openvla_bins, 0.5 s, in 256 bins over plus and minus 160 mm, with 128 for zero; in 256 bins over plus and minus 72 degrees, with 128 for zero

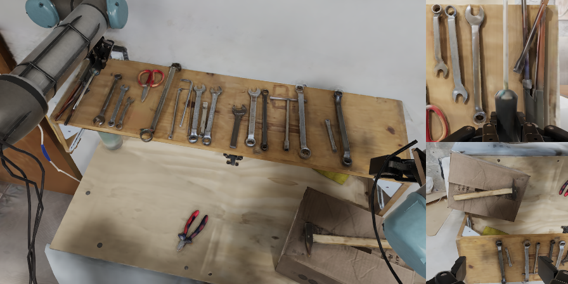R 333 62 615, 8 18 98, -98 -18 11, 87. L -357 -245 1097, 0 60 80, -98 -16 12, 27. Camera 1085, 0 -60 -80

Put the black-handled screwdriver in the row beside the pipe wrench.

128 128 128 128 128 128 254 128 130 131 128 128 128 0
